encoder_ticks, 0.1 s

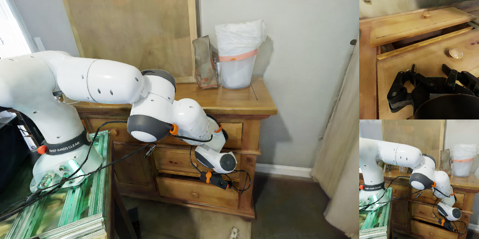R joints -31 98 32 -76 26 156 -102, 575 118 -391, 13 71 -69, -76 52 39, 87. Camera 224 -584 354, 24 85 -47, 94 -32 -11
1699,3159,2418,1179,2345,3826,886,87

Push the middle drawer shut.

1716,3164,2416,1191,2349,3826,889,87
